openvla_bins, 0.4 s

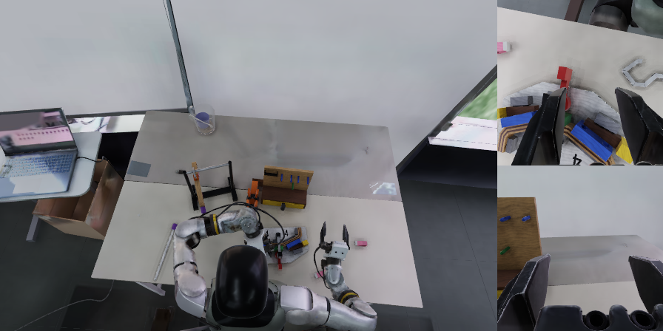R 296 210 1024, 16 -89 43, 99 14 -8, 60. L 50 308 998, 33 83 46, -94 32 10, 36. Camera 1136, 0 -51 -86

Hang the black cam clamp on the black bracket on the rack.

128 128 128 128 128 128 188 150 132 136 148 114 158 113
